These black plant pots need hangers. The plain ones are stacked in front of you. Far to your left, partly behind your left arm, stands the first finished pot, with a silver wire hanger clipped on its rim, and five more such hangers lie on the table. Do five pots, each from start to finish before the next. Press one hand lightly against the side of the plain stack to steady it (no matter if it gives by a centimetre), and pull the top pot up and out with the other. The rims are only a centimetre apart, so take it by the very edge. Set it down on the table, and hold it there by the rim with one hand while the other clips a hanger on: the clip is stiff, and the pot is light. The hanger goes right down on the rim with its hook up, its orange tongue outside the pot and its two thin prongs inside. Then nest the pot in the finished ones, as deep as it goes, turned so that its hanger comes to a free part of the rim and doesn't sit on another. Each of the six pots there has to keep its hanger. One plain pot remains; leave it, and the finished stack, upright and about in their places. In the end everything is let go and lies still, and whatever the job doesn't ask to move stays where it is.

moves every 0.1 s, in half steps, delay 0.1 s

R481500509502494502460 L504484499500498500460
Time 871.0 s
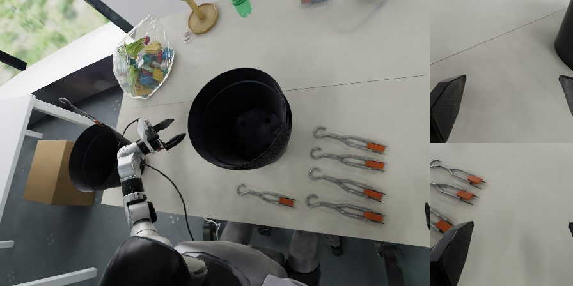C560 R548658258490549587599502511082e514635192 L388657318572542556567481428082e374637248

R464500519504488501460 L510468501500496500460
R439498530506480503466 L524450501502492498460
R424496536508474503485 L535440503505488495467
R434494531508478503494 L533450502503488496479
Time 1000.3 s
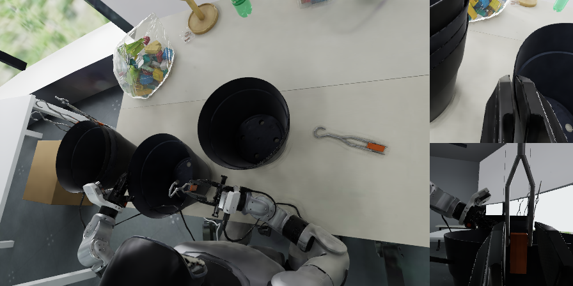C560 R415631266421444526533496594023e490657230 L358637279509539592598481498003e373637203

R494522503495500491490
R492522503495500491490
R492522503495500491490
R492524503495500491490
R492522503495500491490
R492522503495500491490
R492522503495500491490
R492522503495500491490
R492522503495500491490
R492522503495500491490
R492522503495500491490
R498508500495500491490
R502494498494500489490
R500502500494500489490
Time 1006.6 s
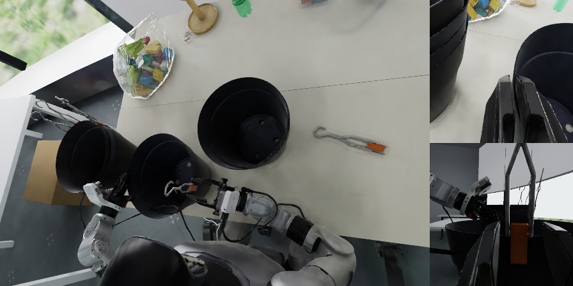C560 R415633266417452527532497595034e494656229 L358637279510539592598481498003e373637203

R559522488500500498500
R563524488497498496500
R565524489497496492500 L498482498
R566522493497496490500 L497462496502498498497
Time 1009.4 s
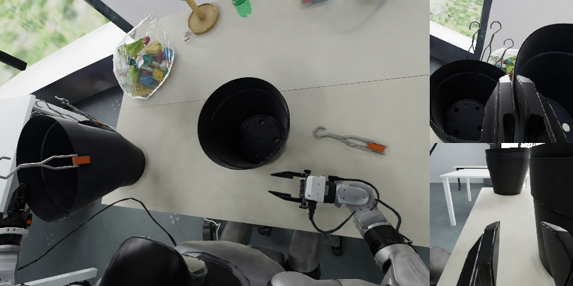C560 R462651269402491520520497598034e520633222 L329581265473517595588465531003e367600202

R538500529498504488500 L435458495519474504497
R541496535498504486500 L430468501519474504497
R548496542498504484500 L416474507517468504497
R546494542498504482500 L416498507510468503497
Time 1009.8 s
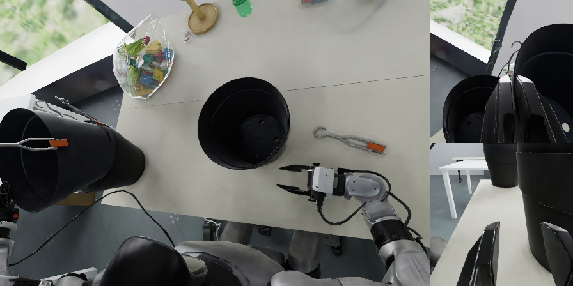C560 R467651272402497519519497598034e521631224 L318579266460514590583464543003e366597207

R544492543498504484500 L422514506507468505497
R544490545498504484500e500490516 L427528510505470505497
R537492535500506488500 L446516505505478505497
R533490536500506488500 L459526508501482504497
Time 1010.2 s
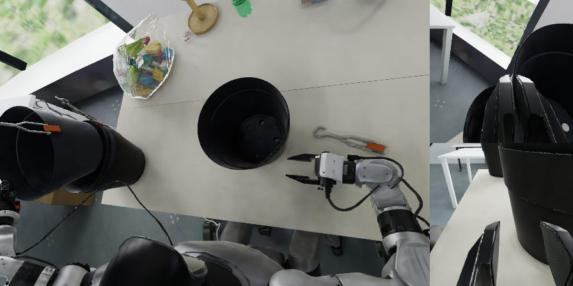C560 R472651278402506518518498598034e521629228 L305585267445516582574464557003e364599212

R533488538500504486500 L463538509496484503497
R536484546500504484500 L464552517492484503497
R531488536498504488500 L474534516495490505497
R529490535498504488500 L482536517494492503497
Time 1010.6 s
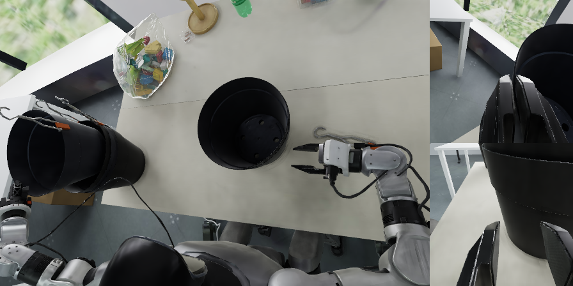C560 R476649283402512517517498598034e520628231 L299596268438523575567468567003e363602214

R527490537498504488500 L486544518492494499497
R530486542498504486500 L487556522490494497497
R527490533498506488500 L490538519494498499497
R523490533498506488500 L494534519498498498497
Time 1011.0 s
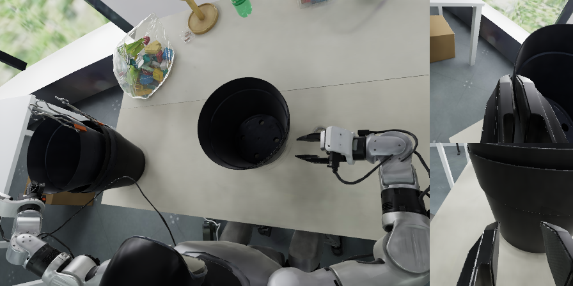C560 R479648288403518516516498599034e519627236 L297608270436534568563474573003e362605215

R520490532498504488500 L496530517502500498497
R519488534500504488500 L498532516504500497497
R518490530499506490500 L498522514504500499497
R517492522499506494500 L498504514506500503497
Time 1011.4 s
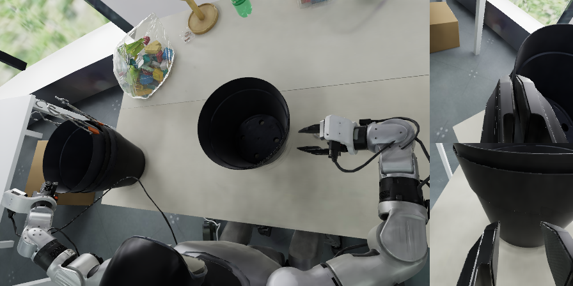C560 R480647292404524516516499599034e517626240 L297617270437541565562476575003e362607216

R509492521501504496500 L498500514506500503497
R503492522501504496500 L498500512508500503497
R501492522501504494500 L497502510508500503497
R503492520501504494500 L497500508508500503497
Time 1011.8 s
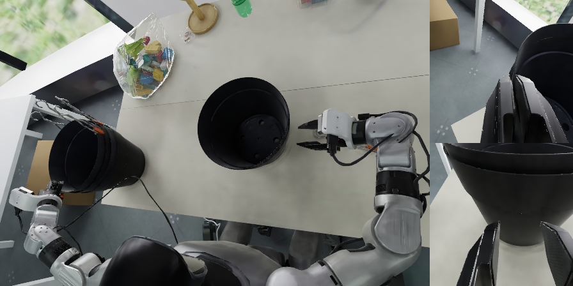C560 R480647295405527515516500599034e516625243 L297621271437542565562477575003e361609216

R503494520501504496500 L497498508508500503497e498520502
R501492522503506496500 L499500508508500503497e498520502
R501492522503506496500 L499502506506500503497
R504490518503506496500 L499500506
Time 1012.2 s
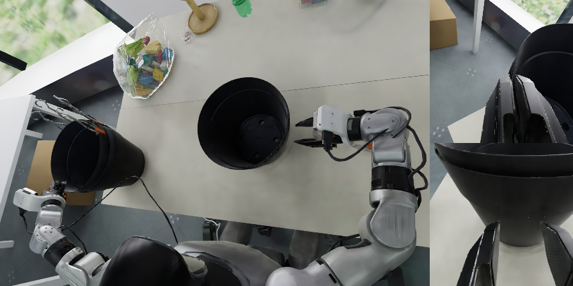C560 R479648296405529515516500599034e514625245 L296623272437540566562475574003e361611216

R506490513 L501498508
R510490511 L501496508
R510488511 L501494508
R510488511 L501494508
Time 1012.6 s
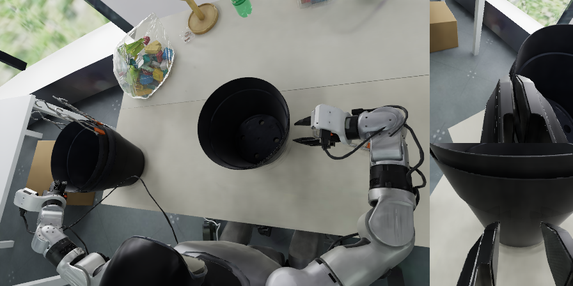C560 R478648297406530515516500599034e514625245 L296623272436539566562475574003e361612216

R509490509 L503494508
R507494505 L503494508
R503494504 L503494508
R500496502 L503496508
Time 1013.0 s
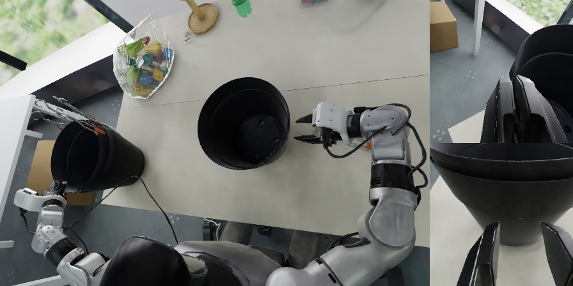C560 R479647298406530517518499598034e514624245 L296623272436539566562475574003e361612216

L503496508
L503494508
L503494508
L503494508
L503496508
L503496506502500500514
L503496508502500500514
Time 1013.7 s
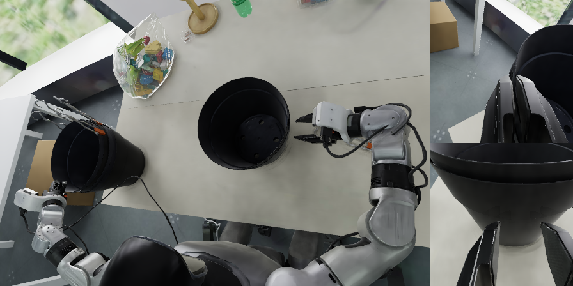C560 R479647298406530517518499598034e514624245 L296624272436540566562476575004e361612216

L501490508504500501511
L495476509511500505500
L497476508511500505500
L499482508506500503500
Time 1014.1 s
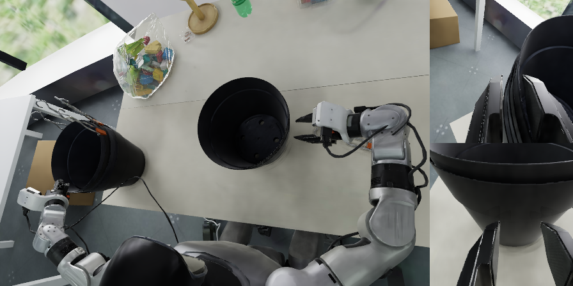C560 R479647298406530517518499598034e514624245 L296625272437542565562476575016e361612216

L499488506
L507470507504502501500
L513448510504506501500
L546434524506516501500
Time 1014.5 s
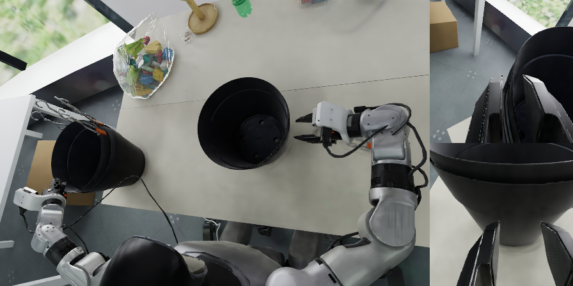C560 R479647298406530517518499598034e514624245 L296621272436539566562475574016e361611216

L574430539508524501500
L589448545510528499500
L588466543508528499500
L582484538506526499500
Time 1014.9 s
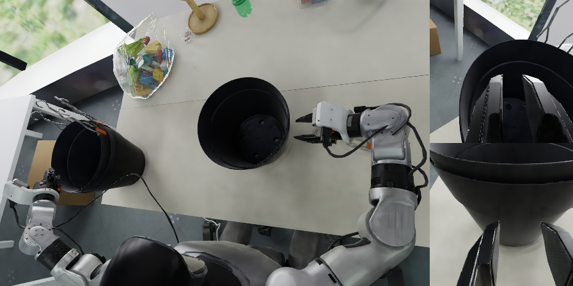C560 R479647298406530517518499598034e514624245 L307611279445535576571472564016e362610215

L554492525502518500500e499526506
L556498525502518500500e497530510
L560506524500518500500
L575512532498522502500
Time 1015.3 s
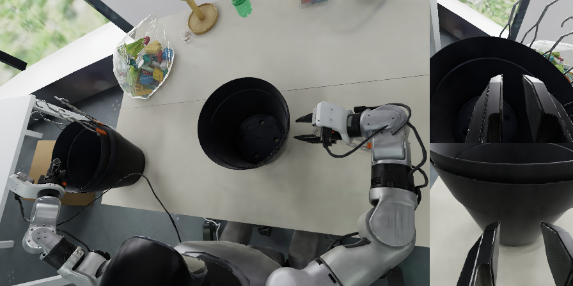C560 R479647298406530517518499598034e514624245 L318608284455531584578469554016e361614216

L556512525498518500500
L558512527498518500500
L562512528498520500500e501528520
L579514536500524498500e499534526
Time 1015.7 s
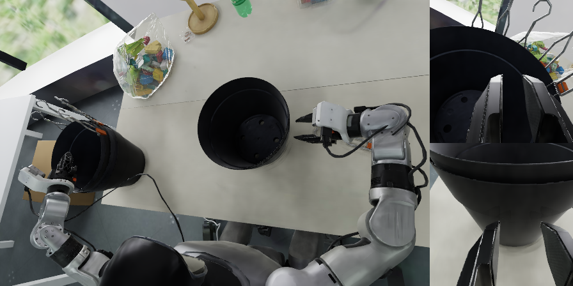C560 R479647298406530517518499598034e514624245 L328608289464530588584470545016e361617216

L554518523496516499500
L553528521492516501500
L564524528494520501500
L581520536498526500500
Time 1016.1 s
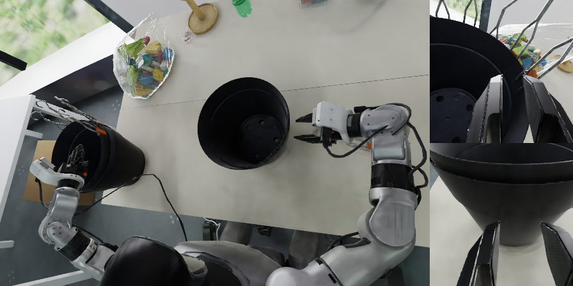C560 R479647298406530517518499598034e514624245 L338610294474530592588469535016e362621220

L556514525498518500500e503520522
L555516523498516500500e503522526
L562526524494518501500
L577534530490522503500
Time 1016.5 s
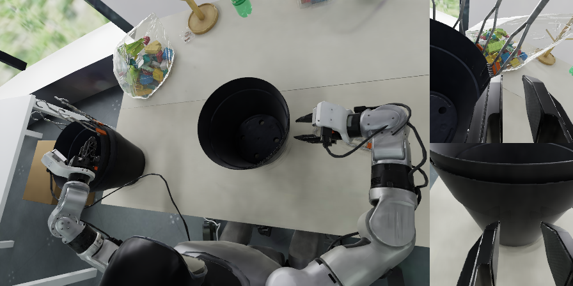C560 R479647298406530517518499598034e514624245 L349611299485529595592469524016e362624223

L557522523494518501500
L557520523496518501500
L566518524496520501500e503512524
L583522529496524501500e506514529
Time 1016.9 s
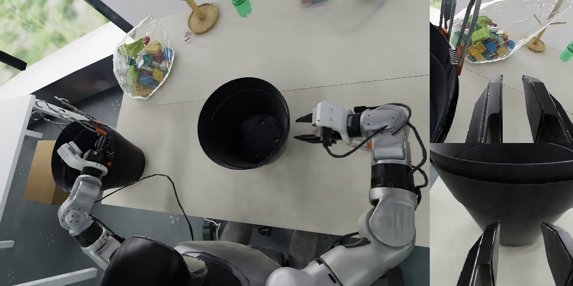C560 R479647298406530517518499598034e514624245 L358615303494531595594470516016e362625225

L557520519496516501500
L557528517492516503500
L565522522496518503500
L582522527496524503500
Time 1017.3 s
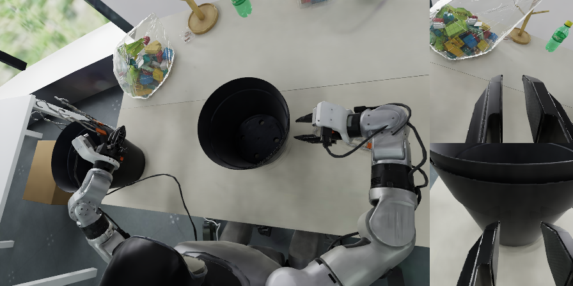C560 R479647298406530517518499598034e514624245 L369618307504533594595471506016e363626229

L559518518496516503500
L559520516496516503500
L567518517496518503500e508510531
L582520521497522504500e511510541
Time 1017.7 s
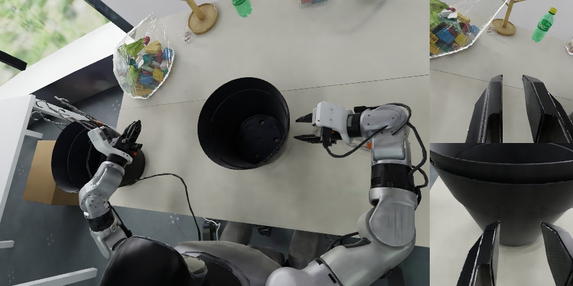C560 R479647298406530517518499598034e514624245 L380620311514534593596472496016e363626232

L554520513495516505500
L554530511493514507500
L564522514497516506500
L583518517499520506500
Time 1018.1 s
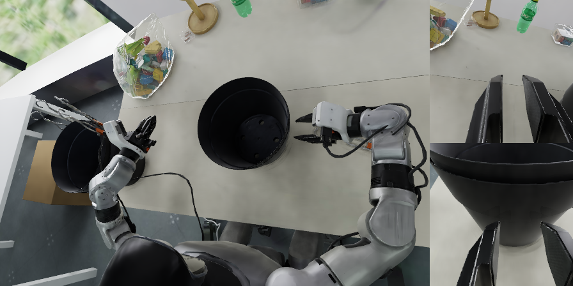C560 R479647298406530517518499598034e514624245 L391623314523536590595473486016e365627237

L556518511497514504500
L556520511497514504500e519512536
L564518512497516506500e524516543
L576516512497518508500
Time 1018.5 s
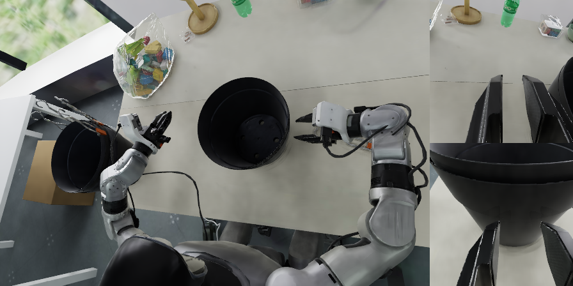C560 R479647298406530517518499598034e514624245 L403625316532537587594474477016e367627243

L552522509495512509500
L543520506497510506500
L539514507499510506500
L541508507501510506500
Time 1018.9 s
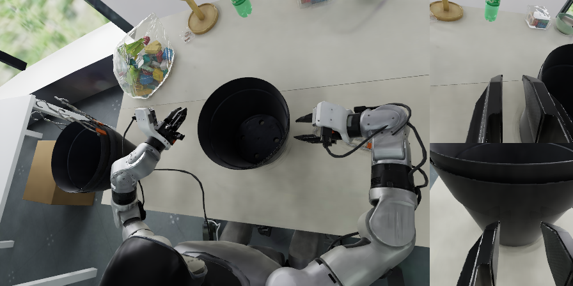C560 R479647298406530517518499598034e514624245 L412627317538539584592477470016e371629249

L535508505499508504500e526514527
L529506504499506504500e525516523
L523502503501506504500
L515496504503502506500
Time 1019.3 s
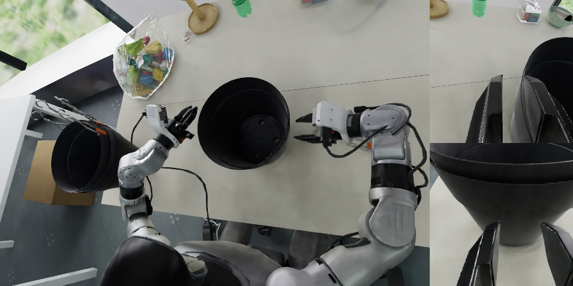C560 R479647298406530517518499598034e514624245 L418629318541541582591477465016e374631253

L519498504503504504500
L523500503501506504500
L521500503
L516498502e516508512
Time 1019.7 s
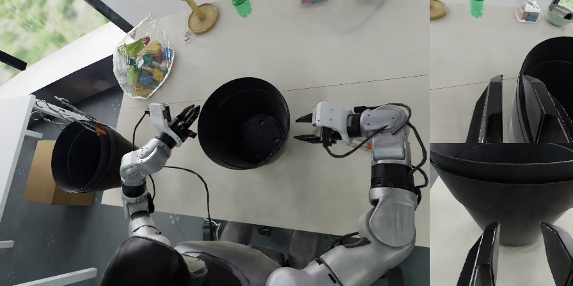C560 R479647298406530517518499598034e514624245 L421629318542541581591479464016e376632254

L510498503e513508508
L504494501
L501490504
L502490502
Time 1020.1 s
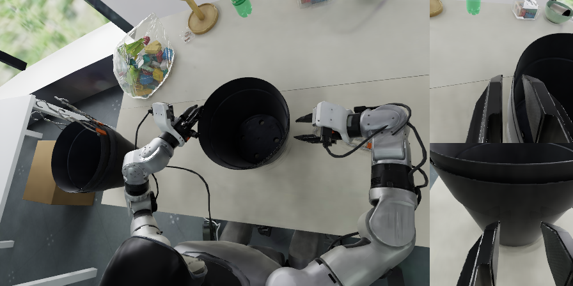C560 R479647298406530517518499598034e514624245 L422630318543542580590479463016e377633256

L502490502
L502492502
L502496502
hold
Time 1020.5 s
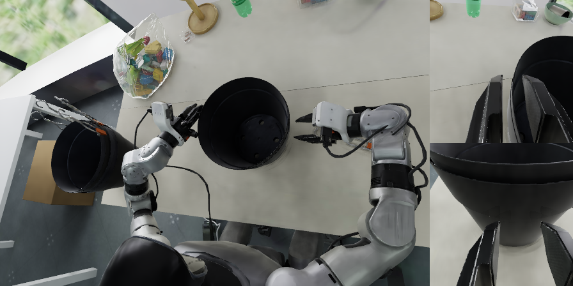C560 R479647298406530517518499598034e514624245 L422629319543541581591480463016e377632256

hold
hold
hold
R496500501 L504510499
R490500501 L506516499
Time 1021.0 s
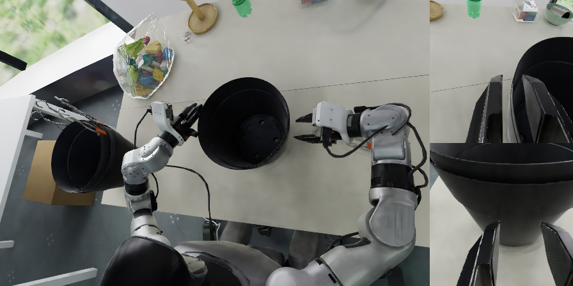C560 R479647299406530517518499598034e514624245 L422629319542541581591480463016e377633256

R488500502 L506520499502502500500
R490502501 L506514497
R490502501 L504514497
R490504501 L504514497
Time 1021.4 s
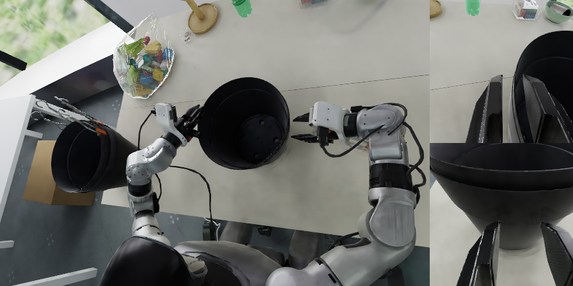C560 R477646299406530518518498598034e514624245 L423632319543541581590480462016e378635255

R488504500 L504516497
R490502499 L502510498e510516497
R490502499 L502504498e510512499
R494504499
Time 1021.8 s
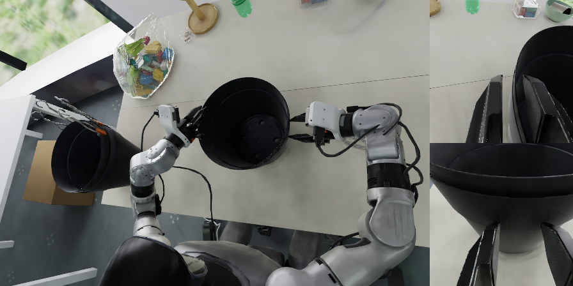C560 R476646299406530518518498598034e514624245 L423634319543540581590480462016e378636254

R498504500
L500500498500500500484
L500500498500500500484
L502500498500500500493
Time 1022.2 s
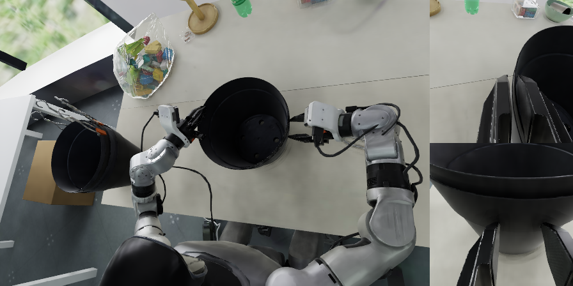C560 R475646299406530518518498598034e514624245 L423634319543540581590480462005e379637254

hold
hold
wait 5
R498500500 L500478500
L500456500502502498497
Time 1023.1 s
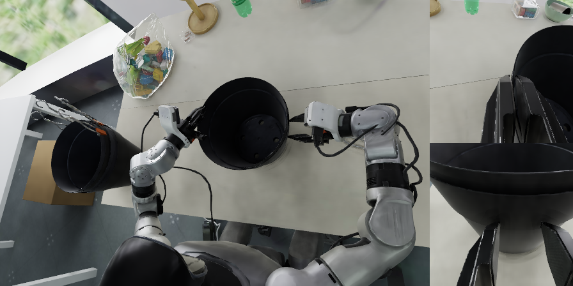C560 R475647299406530518518499598034e514624245 L423634318543540581590480462003e379637255

L500430498507504491497
L496420499508506487497
R498498498 L496420497510506485497
R498498498 L496434499508504487498
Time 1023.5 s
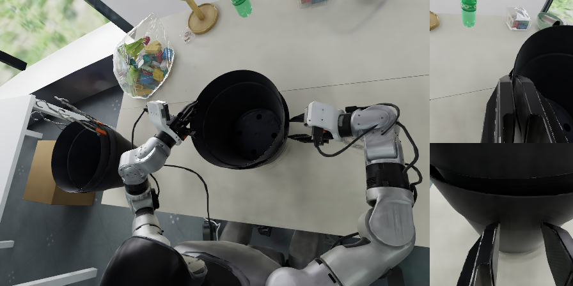C560 R475647299406530518518499598034e514624246 L423623318546535581589478459003e378633257

R498500500 L494446497508504487497
L490452499508504487497e505496507
L488456500508502487497e507498507
L490462501507502489497
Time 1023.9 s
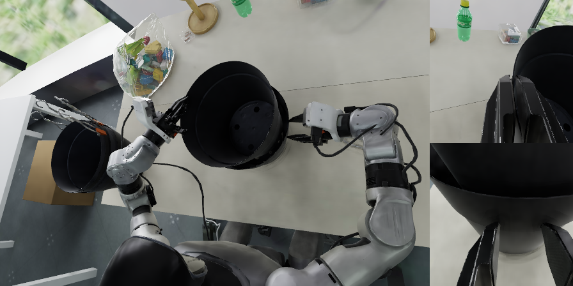C560 R475647299406530517518499598034e514624246 L422614318551527582586474456003e378630258

L490470501505502491497
L494474501505502493497
L494476499505502493497
L494478499505502493497
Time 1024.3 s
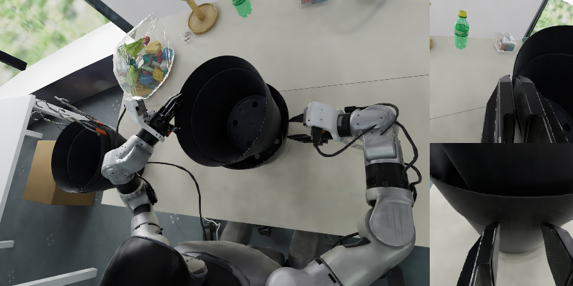C560 R475647299406530517518499598034e514624246 L421610318553523582584471454003e378630259

L494478501503502494497
L494480501503502494498e509500509
L496486501e509500509
L498492500
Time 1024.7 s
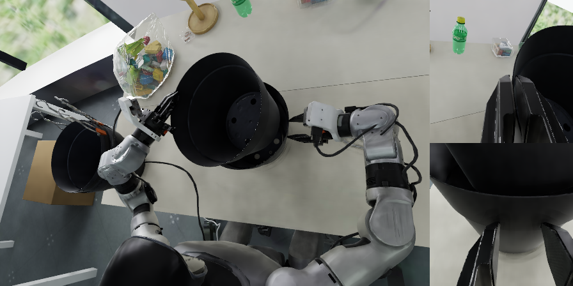C560 R475647299406530518518499598034e514624246 L420607317555519582582469452003e379629259

L496496503
L498496502
L498498502
L498498502
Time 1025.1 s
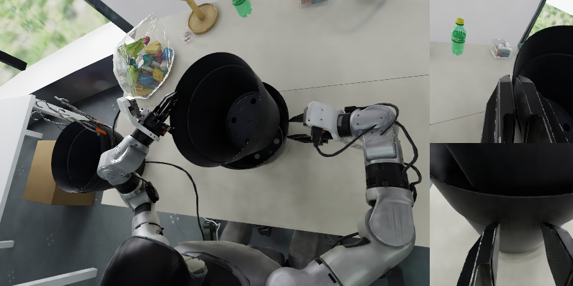C560 R475647299406530517518499598034e514624246 L420606317555518582582469452003e379630260

hold
hold
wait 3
R520498495497500496500 L484472502505498495497
R539496493497502494500 L468446502511498489497
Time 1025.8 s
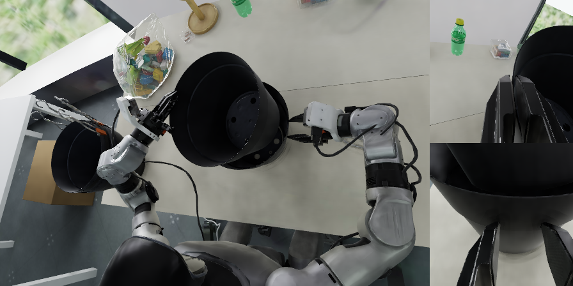C560 R475647299406530517518499598034e514624245 L420606318555518582582469452003e379629260

R536498495497504494500 L472454502509498489497
R536504495495508491500 L466458499507496491497
R533508494494508487500 L455456498509494493497
R541512492491510481500 L441442496511492492497
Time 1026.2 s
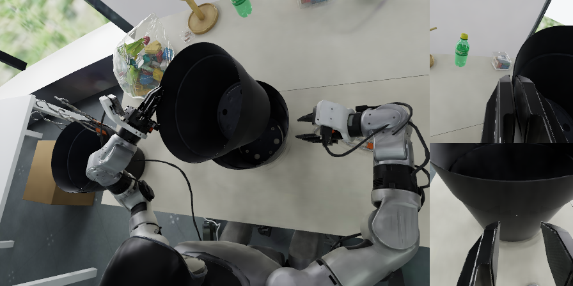C560 R481647299408535519521500598034e515622245 L414597318553510584582467452003e378626259

R527510494492506487500 L459460497507496493497
R524512495492508487500 L453468494505492495497
R524516495492510485500 L444472489506488497497e487488490
R529518494489510481500 L425464486508484499497
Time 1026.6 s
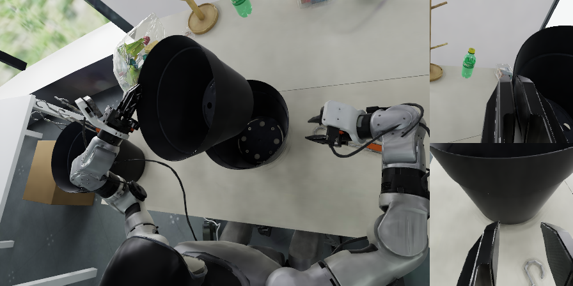C560 R486648298413543522525501597034e517620243 L405589317550504587583467454003e375623258

R520516495492508487500 L448478489504488499497
R522516495492508487500 L443486483504486501497
R524516495492510485500 L439494478502484502497
R527522494489510481500 L425492470503482504497
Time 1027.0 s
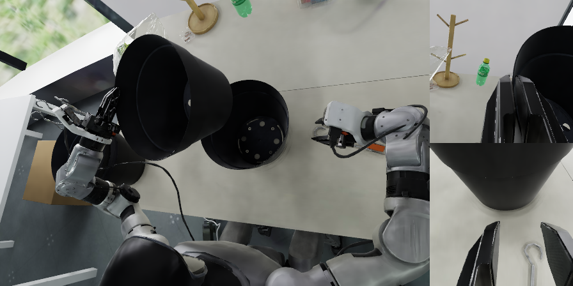C560 R490651297418552524530503595034e518618241 L394585314541501591587469461003e372621255

R520514495492508485500 L448490477502488502497
R520516495492508485500 L450500474500486502497e477500463
R524516495490510483500 L441510469501482504497e476506455
R527520494489510481500 L428510461501478506497
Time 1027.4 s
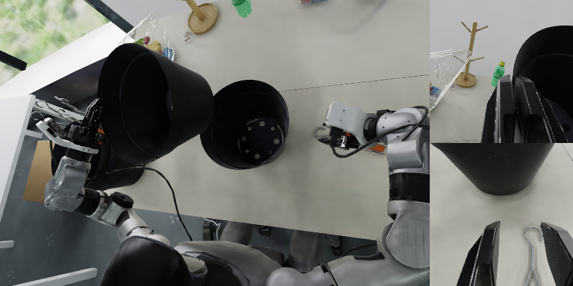C560 R493654296424560525534504594034e519617240 L383585310532501595591471470003e368620250

R522516495492508487500 L453494468506486503497
R522516495492508487500 L454512470501482506497
R524516497492510485500 L449530468497478508497e489520459
R527520494489512479500 L438544462493474509497e487528449
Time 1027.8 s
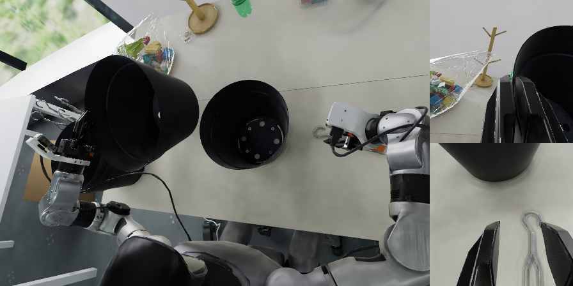C560 R497656296431567525538505592034e520615239 L374586304521500598594473480003e366622244

R522516495492508485500 L458522469499482506497
R522516495492508485500 L466524472501484504497
R526516497492510483500 L470554474493480507497
R529518494489512481500 L464578471487474508497e503548449
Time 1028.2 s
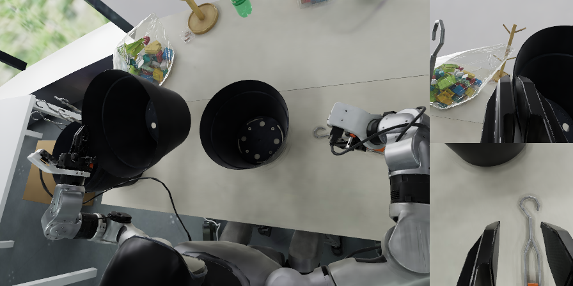C560 R500658295438575525543505590034e520614239 L366592298509503600596475491003e365626238

R524514495492508485500 L477552479491482509497e499528448
R524516495492508485500 L485546480491484507497
R527518494492510483500 L487548478490484503497
R529520494489512479500 L486576474482480502497
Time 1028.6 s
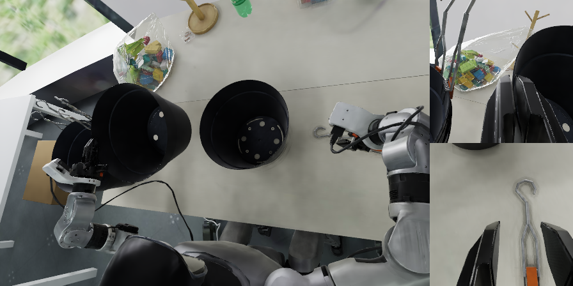C560 R504661295447581524547505588034e520613239 L361603294497509600597478505003e365633230

R535522493489514477500 L492580469478484503497e512528436
R539524493486514474500 L491582465474484503497e510518426
R533522494489512479500 L494556471482488500497
R531524494489512479500 L496550470484492498497
